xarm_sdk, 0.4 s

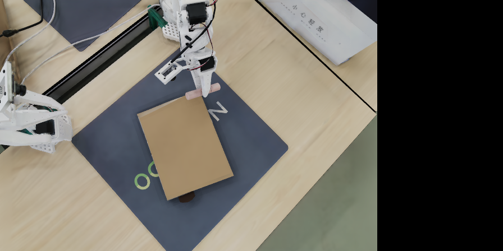R 182 -116 121, 58 -35 -74, -76 8 -64, 16. Camera 269 -275 616, -10 16 -98, 68 73 5
arm.set_servo_cartesian([182.2, -115.6, 121.0, -139.0, -12.7, -107.0])
arm.set_gripper_position(116)

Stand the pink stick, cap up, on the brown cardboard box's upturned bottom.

arm.set_servo_cartesian([197.0, -144.7, 127.5, -132.9, -26.9, -102.3])
arm.set_gripper_position(0)
